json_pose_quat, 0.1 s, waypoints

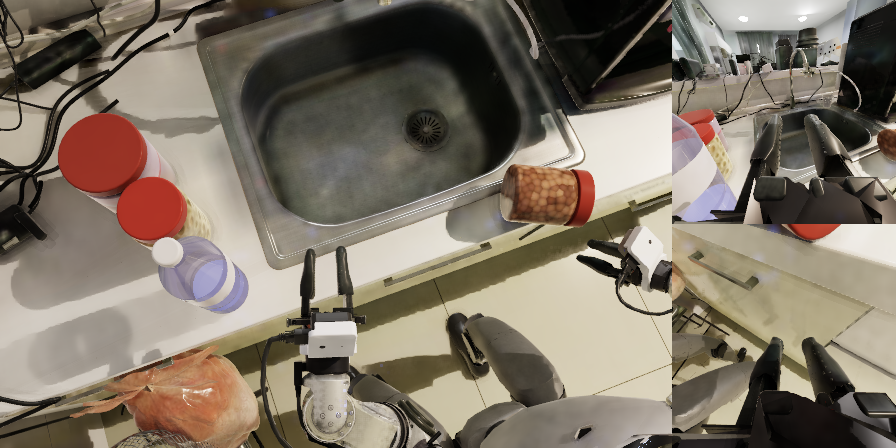R 199 -267 -49, 73 32 -61, 37 -93 -5, 19. L 373 147 228, 87 -49 8, -49 -87 -6, 26. Camera 271 193 841, 21 -12 -97, -51 -86 0
{"right": {"position": [0.199, -0.267, -0.049], "rotation": [0.105, -0.883, -0.157, -0.430], "gripper": 0.019}, "left": {"position": [0.373, 0.147, 0.228], "rotation": [0.166, 0.649, -0.194, 0.716], "gripper": 0.026}}

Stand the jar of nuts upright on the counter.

{"right": {"position": [0.197, -0.289, -0.004], "rotation": [0.108, -0.871, -0.164, -0.450], "gripper": 0.009}, "left": {"position": [0.369, 0.121, 0.213], "rotation": [0.180, 0.658, -0.214, 0.699], "gripper": 0.016}}
